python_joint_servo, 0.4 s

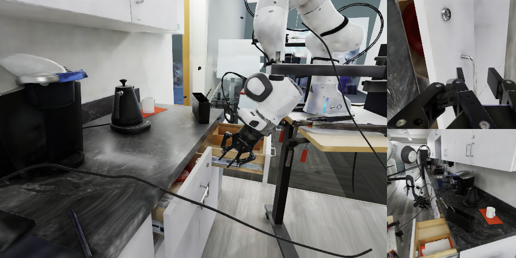R joints 22 47 20 -113 -105 141 60, 482 371 170, 57 -8 -82, -76 32 -57, 35. Camera 562 1082 553, 5 -94 -34, -100 -5 0
arm.servo_j([0.390, 0.829, 0.350, -1.980, -1.828, 2.467, 1.048])
arm.gripper.move(0.035)

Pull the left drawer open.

arm.servo_j([0.476, 1.117, 0.294, -1.675, -2.071, 2.461, 1.108])
arm.gripper.move(0.032)
